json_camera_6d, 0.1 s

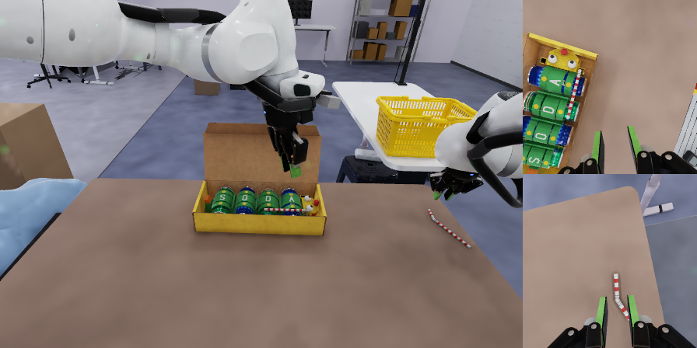R 532 62 860, 4 61 79, 99 9 -12, 28. L 68 -12 662, 19 85 49, 41 38 -83, 34. Camera 595, 1 -84 -54
{"right": {"position": [0.532, 0.062, 0.860], "rotation": [0.150, -0.783, 0.604, 0.988, 0.092, -0.125], "gripper": 0.028}, "left": {"position": [0.068, -0.012, 0.662], "rotation": [0.895, -0.353, 0.274, 0.405, 0.384, -0.829], "gripper": 0.034}}

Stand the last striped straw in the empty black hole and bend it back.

{"right": {"position": [0.532, 0.062, 0.860], "rotation": [0.150, -0.783, 0.604, 0.988, 0.092, -0.125], "gripper": 0.027}, "left": {"position": [0.036, -0.008, 0.610], "rotation": [0.791, -0.319, 0.522, 0.612, 0.422, -0.669], "gripper": 0.034}}
